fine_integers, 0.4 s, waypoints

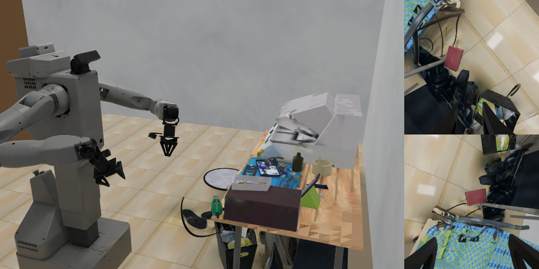R 466 -343 133, 24 46 -85, 85 32 42, 74. L 554 12 126, 3 -33 -94, -73 64 -25, 25. Base. Head 0 57. Camera 1286 -1626 882, -30 89 -34, 95 32 0
46583,-34308,13307,-15995,-25216,-8325,7397,55418,1201,12582,11941,-27488,4831,2474,0,0,0,0,9989

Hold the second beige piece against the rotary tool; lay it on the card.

46585,-34312,13299,-16024,-25216,-8194,7438,55398,1199,12544,12004,-27468,4862,2441,1972,175,0,0,9989
